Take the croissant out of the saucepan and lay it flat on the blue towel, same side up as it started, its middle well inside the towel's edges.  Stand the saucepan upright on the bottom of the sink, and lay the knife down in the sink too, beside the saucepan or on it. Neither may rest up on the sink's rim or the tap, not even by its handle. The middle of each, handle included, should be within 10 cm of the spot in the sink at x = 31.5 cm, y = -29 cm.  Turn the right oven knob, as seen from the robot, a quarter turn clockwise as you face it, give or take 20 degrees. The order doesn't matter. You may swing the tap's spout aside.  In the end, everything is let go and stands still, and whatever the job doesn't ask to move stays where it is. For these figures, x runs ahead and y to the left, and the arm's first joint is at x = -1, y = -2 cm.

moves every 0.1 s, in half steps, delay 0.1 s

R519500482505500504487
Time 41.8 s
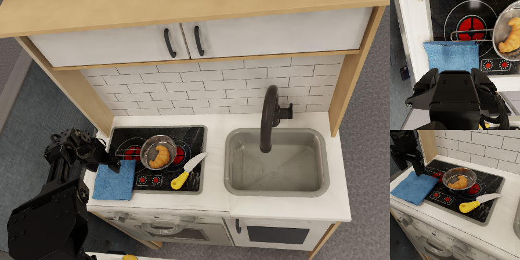C558 R415672327508599508402507517056

R544502464512500507487
R554500456515502510492
R558496460514504511500
R557498458514504511500
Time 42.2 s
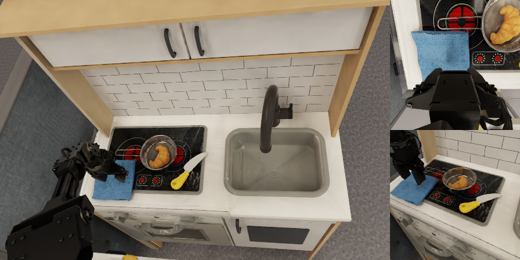C558 R423673319502599515401500514043

R557498458515506510500
R557498458515504510500
R558498457515504510500
R558498457515506510500
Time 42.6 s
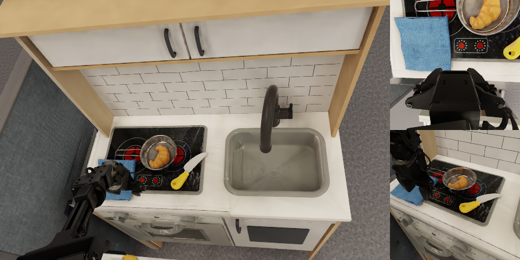C558 R433673310494597524401491514043

R558498457515506510500
R557498458515508510500
R558500457515508510500
R558500457514508508500
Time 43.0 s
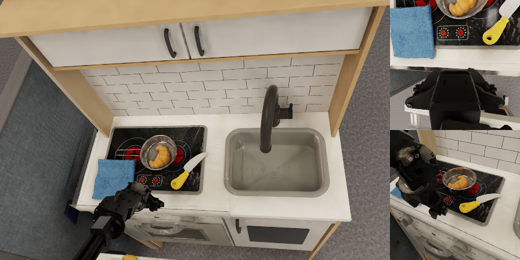C558 R444673302487593535402482511043

R558502454512510510500
R555512454512510510500
R551524456511510512500
R533546468504510508500
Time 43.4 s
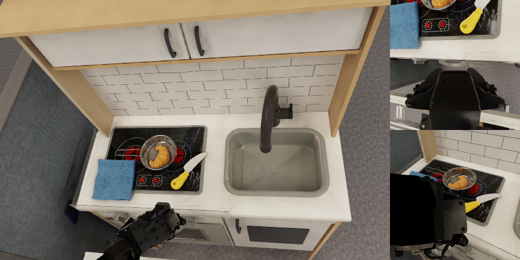C558 R455675294483587545403476509043

R518564478498510506500
R504566485495506503500
R499556492493506505500
R498546493493502505500
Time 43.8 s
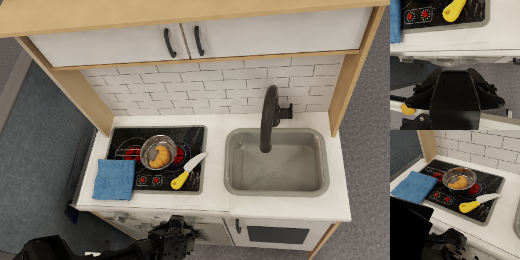C558 R457686293482586547404474512043

R496530492493502505500
R495522496
R497522503
R496524502
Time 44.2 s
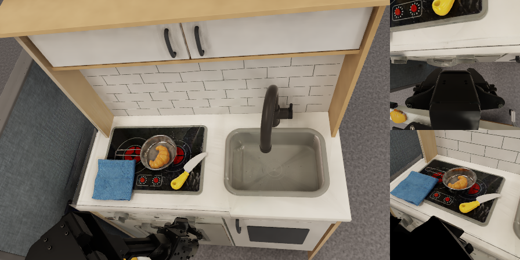C558 R458691293482587547405473515043

R497520503
R496516502
R497516503
R499516504
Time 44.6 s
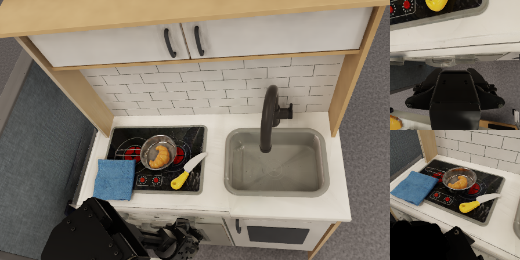C558 R457694294482587546405472516043

R499514504
R497510500
R498506499
hold
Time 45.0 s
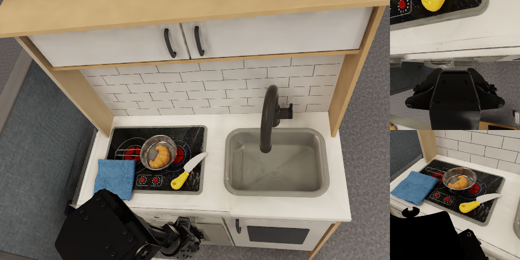C558 R457696295481587546405472516043

R500502497
R500502497
R500502497
hold
hold
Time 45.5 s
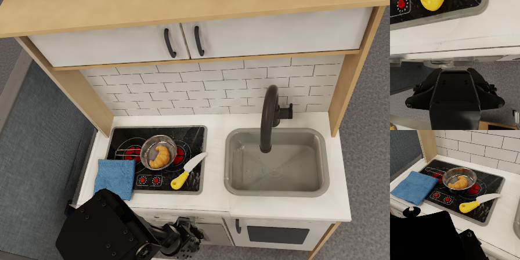C558 R457696295482587545405472516043

R496510505
R494518511
R494522508
R496520505
R496520502
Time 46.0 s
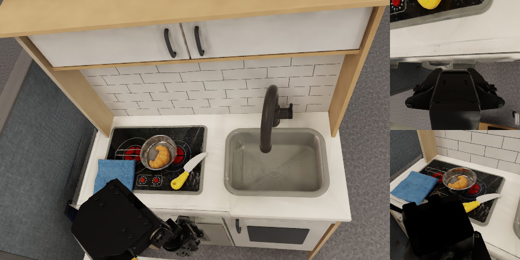C558 R456700296482588545405472515043

R494520501
R490516500
R486514499
R486510502
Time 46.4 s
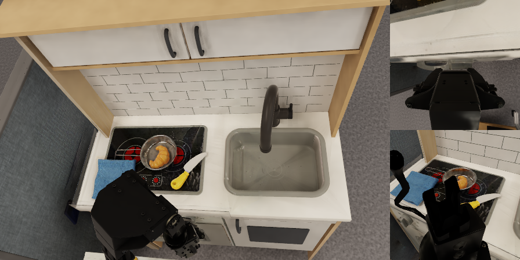C558 R457703296484588544405474517043

R482506501
R478506502
R478504502
R483500502503494503500
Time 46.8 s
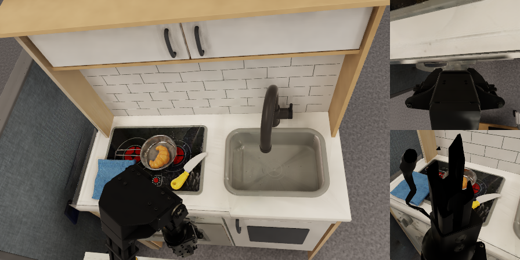C558 R455705297485589544405474518043

R487498500503496503500
R490498500
R491498498
R492498501
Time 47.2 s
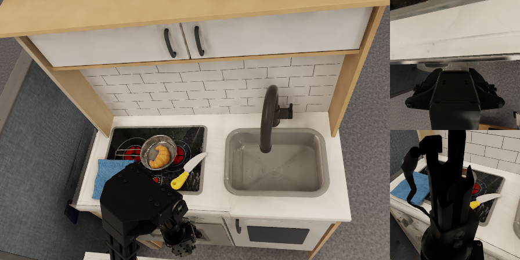C558 R455705297484588544405474517043

R492498501
R493498499
R496498499
R497498500
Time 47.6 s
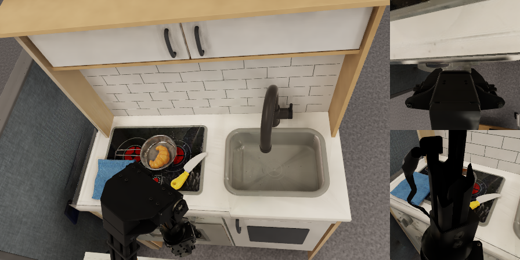C558 R454705297484588545405474517043

R496500499
hold
hold
hold
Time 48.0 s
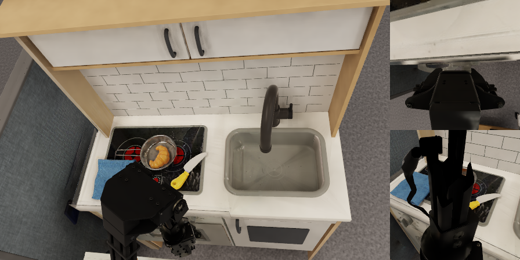C558 R454705297484588545405474518043

R509500495
R519500492
R527486489
R533472485
R530440485501504496500
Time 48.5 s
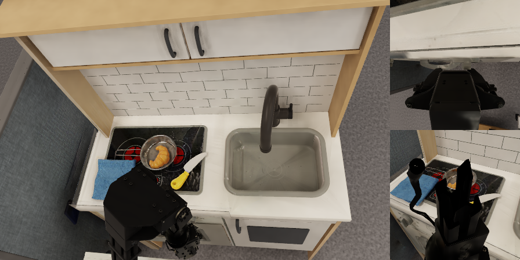C558 R455703295479587544405470513043

R524414489502506494500
R528402494504508488500
R528400497504508488500
R538404507505506484513
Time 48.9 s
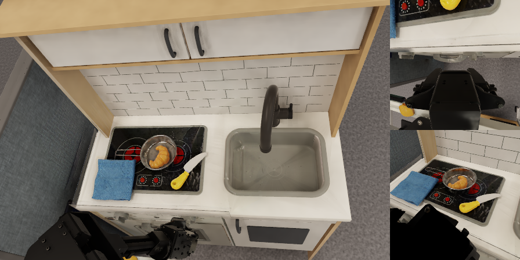C558 R453685291474588541406467511043

R546410519505508481513
R557438538501508473507
R563466553499506466500
R564484561497504469500
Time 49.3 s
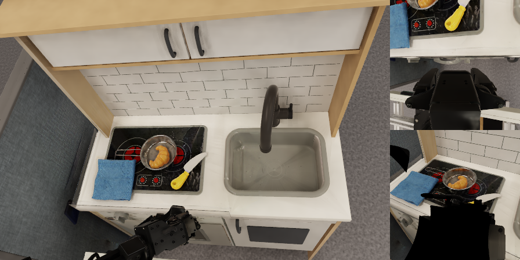C558 R462672296487591540403480514055

R561490562495504471500
R562494560494504472500
R561492562494504472500
R562492563494504472500
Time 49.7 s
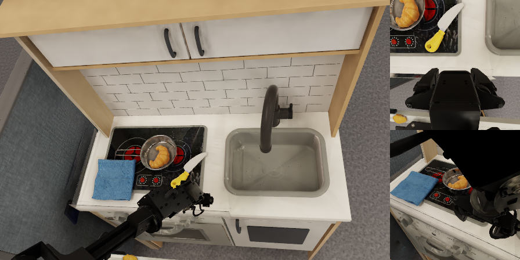C558 R472671307504594533401499515055

R560492563497504472500
R561492564497504472500
R560492563496504473500
R560492563497504475500
